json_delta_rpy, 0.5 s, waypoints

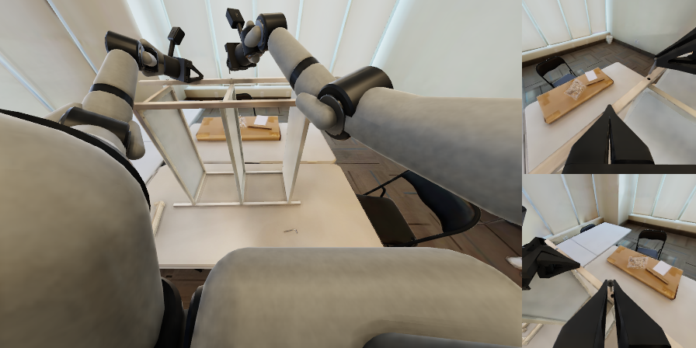R 732 178 589, 70 63 -35, 65 -76 -5, 9. L 732 298 550, 71 -59 -40, -64 -77 -1, 0. Base. Camera 65 60 688, 70 1 -71, 0 -100 0

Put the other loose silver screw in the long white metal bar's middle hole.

{"right": {"position": {"x": -3.3, "y": -4.4, "z": -8.1}, "rotation": {"roll": -0.2, "pitch": 0.2, "yaw": -0.3}, "grip": 0.00}, "left": {"position": {"x": -0.4, "y": -0.7, "z": 2.8}, "rotation": {"roll": -0.1, "pitch": -0.3, "yaw": -0.2}}}
